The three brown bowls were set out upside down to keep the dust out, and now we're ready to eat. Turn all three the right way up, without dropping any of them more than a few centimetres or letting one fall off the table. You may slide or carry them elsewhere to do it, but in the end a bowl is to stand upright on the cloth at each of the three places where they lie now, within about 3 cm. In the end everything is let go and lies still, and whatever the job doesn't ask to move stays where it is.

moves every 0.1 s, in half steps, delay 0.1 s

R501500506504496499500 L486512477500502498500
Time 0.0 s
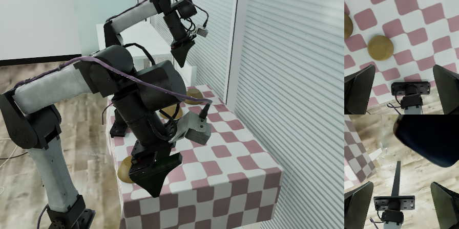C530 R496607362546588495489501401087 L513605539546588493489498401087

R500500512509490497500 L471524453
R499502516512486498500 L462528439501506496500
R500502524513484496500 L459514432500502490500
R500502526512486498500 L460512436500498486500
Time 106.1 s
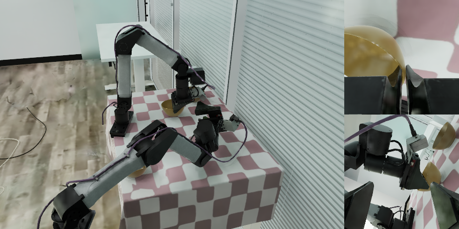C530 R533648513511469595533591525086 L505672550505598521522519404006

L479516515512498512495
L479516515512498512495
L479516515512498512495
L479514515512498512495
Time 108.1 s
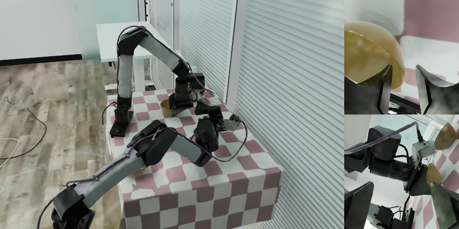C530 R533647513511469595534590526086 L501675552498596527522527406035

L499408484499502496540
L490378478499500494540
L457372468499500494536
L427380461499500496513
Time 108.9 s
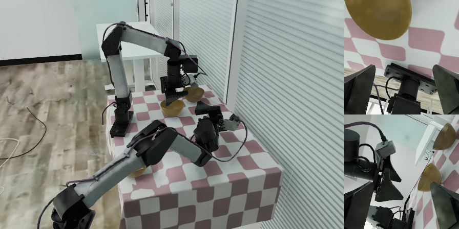C530 R533647513511469595534590526086 L493653547499596527521527406086

L503490496
L507490497
L507490497
L507492497
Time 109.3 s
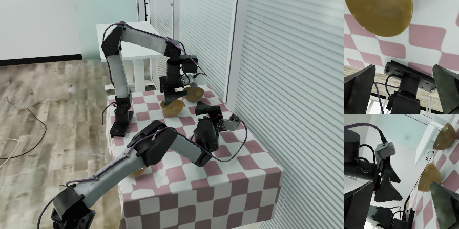C530 R533647513511469595534590526086 L492652547497596527522527406086

L504494499
L502496498
hold
hold
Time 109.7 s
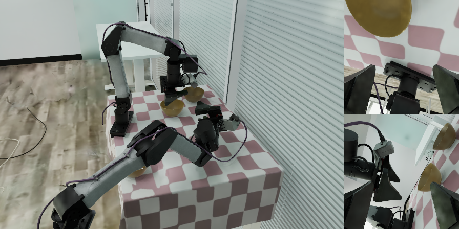C530 R533647513511469595534590526086 L493652546499596527522527406086

hold
hold
hold
hold
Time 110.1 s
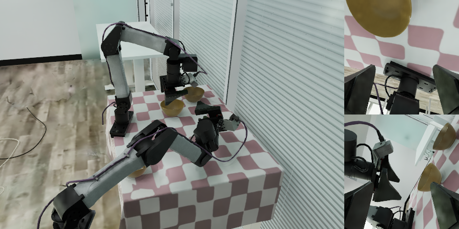C530 R533647513511469595534590526086 L493651546499596527522526406086

hold
hold
hold
hold
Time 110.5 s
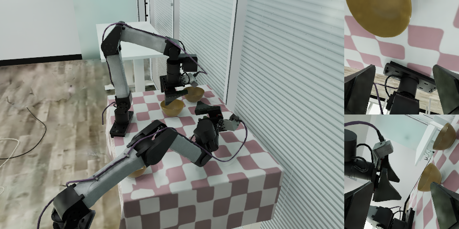C530 R533647513511469595534590526086 L493651546499596527522526406086

hold
hold
hold
hold
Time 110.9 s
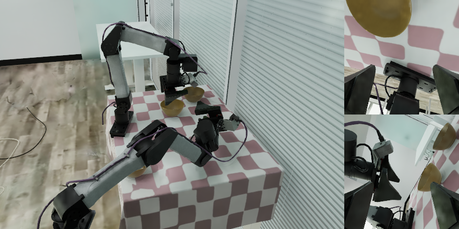C530 R533647513511469595534590526086 L493651546499596527522526406086

hold
hold
hold
hold
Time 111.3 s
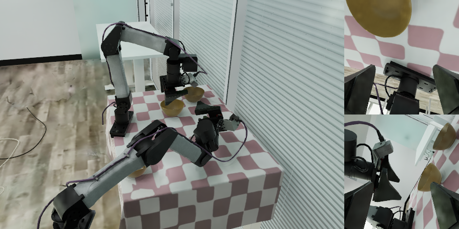C530 R533647513511469595534590526086 L493651546499596527522526406086

done
